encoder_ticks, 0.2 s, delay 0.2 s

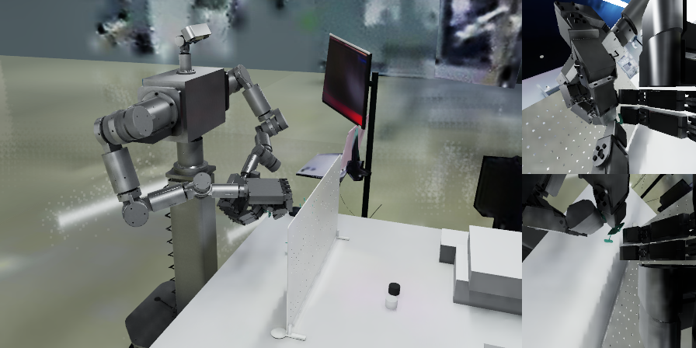R joints 108 -87 -129 -89 -25 19 47, 345 -27 236, -8 28 -96, -95 27 16, 22, tips -111 -54 140, -106 -75 138, -84 -92 138, -51 -80 43, -35 -101 42. L joints -120 -85 -17 72 -76 -37 -13, 305 -30 229, 95 -29 13, -30 -95 5, 14, tips -109 65 134, -100 78 132, -78 95 132, -46 83 42, -29 104 40. Camera 898 -1679 1015, -32 88 -34, 94 34 0
3280,1057,582,1031,1761,2270,2584,22,-111,-54,140,-106,-75,138,-84,-92,138,-51,-80,43,-35,-101,42,684,1078,1858,2866,1188,1631,1901,14,-109,65,134,-100,78,132,-78,95,132,-46,83,42,-29,104,40

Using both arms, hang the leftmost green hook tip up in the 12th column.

3358,1072,533,1010,1873,2379,2505,20,-112,-54,140,-106,-75,138,-84,-92,138,-51,-80,42,-35,-101,41,684,1078,1858,2866,1188,1631,1901,11,-109,65,134,-100,78,132,-78,95,132,-47,84,41,-29,104,40
